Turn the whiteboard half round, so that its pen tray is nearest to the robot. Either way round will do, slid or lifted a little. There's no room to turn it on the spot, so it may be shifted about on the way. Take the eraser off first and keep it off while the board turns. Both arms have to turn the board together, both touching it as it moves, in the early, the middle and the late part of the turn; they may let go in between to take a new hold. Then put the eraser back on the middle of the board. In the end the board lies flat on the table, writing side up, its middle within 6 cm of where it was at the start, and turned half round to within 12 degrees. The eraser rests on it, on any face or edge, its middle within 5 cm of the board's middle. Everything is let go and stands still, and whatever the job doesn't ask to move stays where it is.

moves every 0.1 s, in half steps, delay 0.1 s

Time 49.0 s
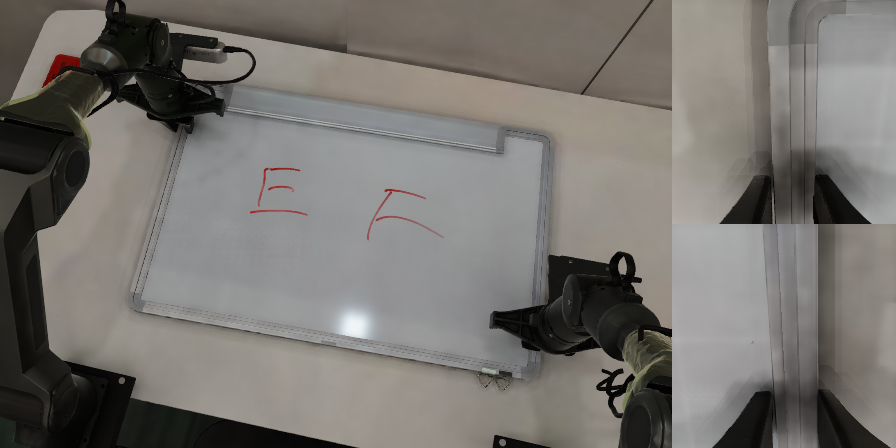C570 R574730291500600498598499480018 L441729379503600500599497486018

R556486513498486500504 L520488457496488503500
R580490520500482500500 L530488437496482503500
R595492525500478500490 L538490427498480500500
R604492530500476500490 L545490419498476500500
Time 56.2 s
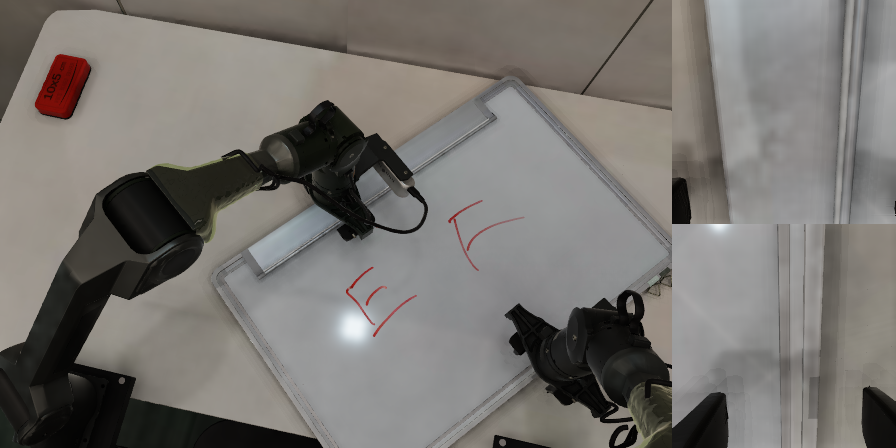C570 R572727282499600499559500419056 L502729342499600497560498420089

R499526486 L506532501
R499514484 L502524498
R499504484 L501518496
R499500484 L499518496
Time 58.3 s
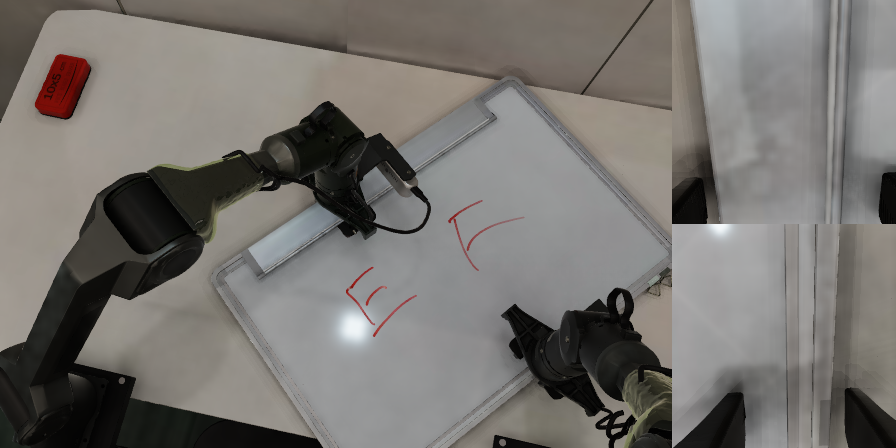C570 R572730282499600500558500419032 L504729343502600497560497420066

R500498482496500499489 L494516499499498504490
R499498486498500498493 L496516493497500505494
R497498486498500500493 L496516493497500505494
R497498486498500500493 L496516493497500505494
R497498486 L496516493497500505504
R497498486 L496516493
R505486495496496499490 L492500489
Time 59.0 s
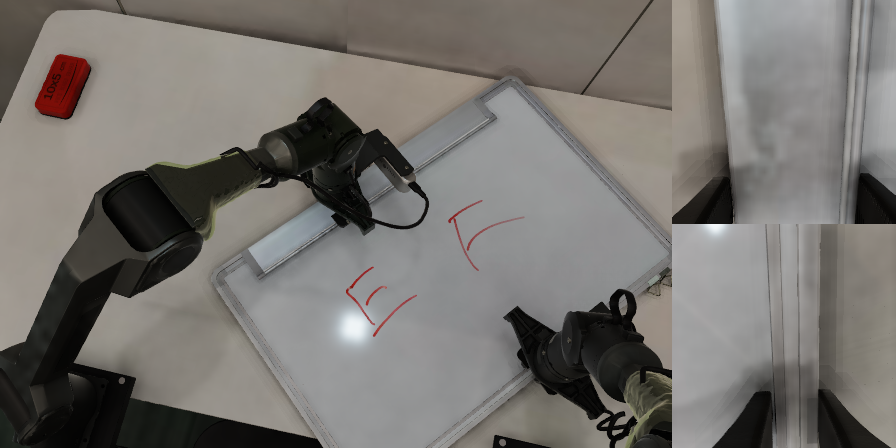C570 R573730282499600499557500418019 L503729344502600498561497421052

R513472503496494499490 L489482486497496505500
R511474512498486498504 L472486473497488505500
R505480515498480500500 L455490460497482505500
R496486531500470500490 L433492453499472506500
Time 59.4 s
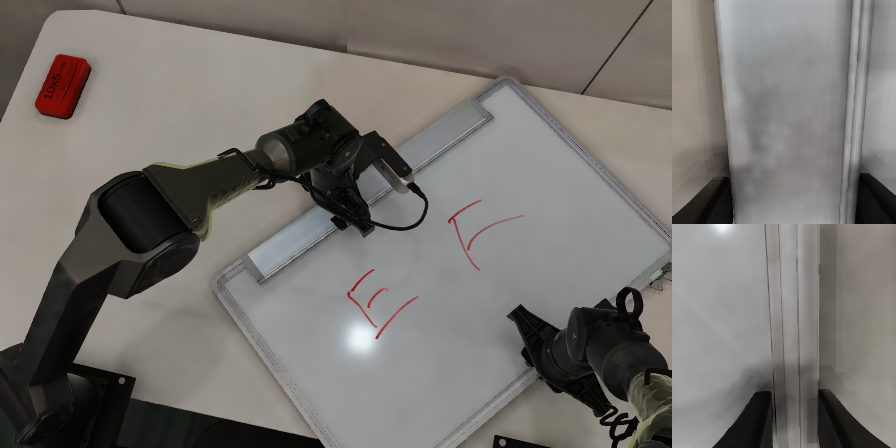C570 R574729282499600498560499420018 L502729342503600497564496423052

R491486547500462500490 L418490448499464506500
R483488565500456498504 L407490444499458506500
R478488580500452498500 L403490444501454504500
R468488592500452498500 L402490449501454504500
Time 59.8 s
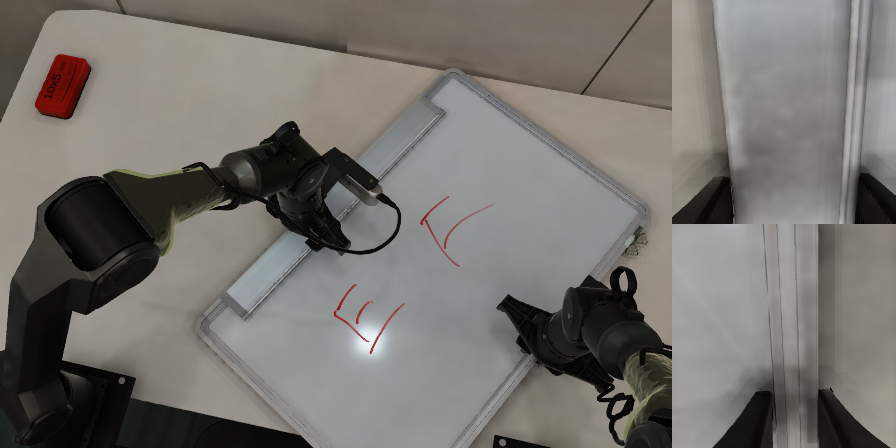C570 R572728289499600497574499433018 L490729333502600497578496437052

R461488600502450498490 L403490455501452504500
R454488601502454498490 L408488460499454504500
R447486599502456498504 L412488461498456502500
R442486596502456498500 L416488460498458502500
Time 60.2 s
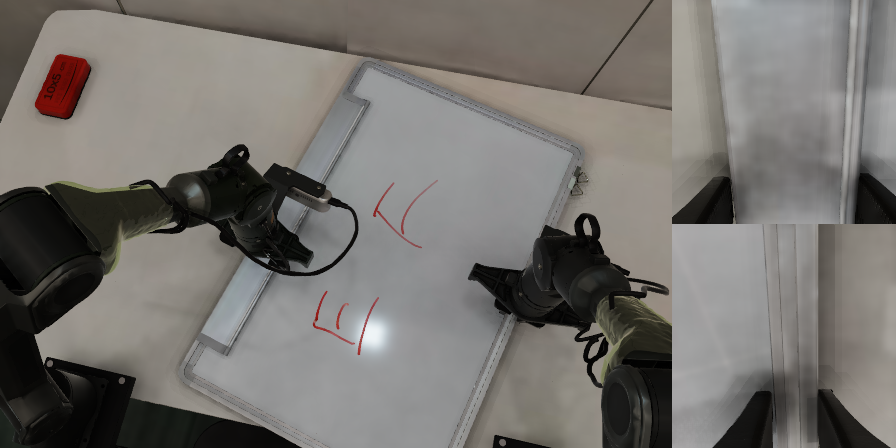C570 R565728304500600497589499455018 L474729325502600498591497459052

R437484593502456500490 L418488458500458502500
R434484587502456500490 L423488453500458502500
R431484582500456498504 L426488448500456502500
R426482579500456498500 L433488442498456502500
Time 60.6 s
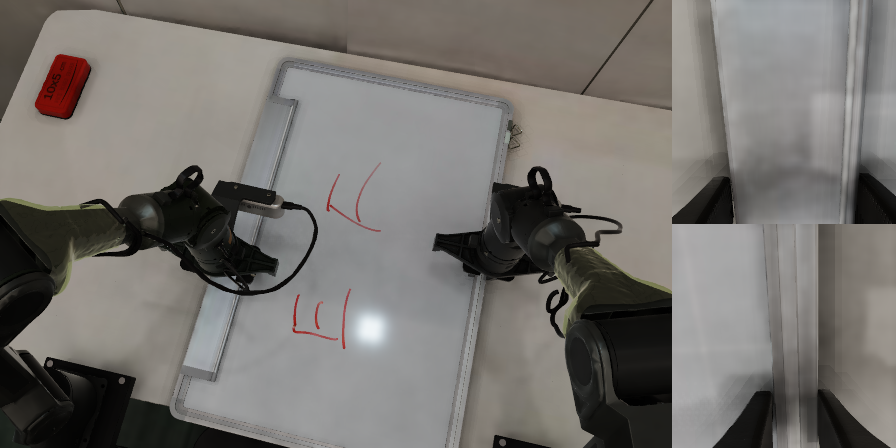C570 R554728318500600497597499477018 L461729317502600498598497482052

R424482577500454498490 L438488439498456502500
R426480575502452498490 L451488432500452502500
R426480575502450498504 L462488426500450502500
R432478577502446498500 L481488428500446502500
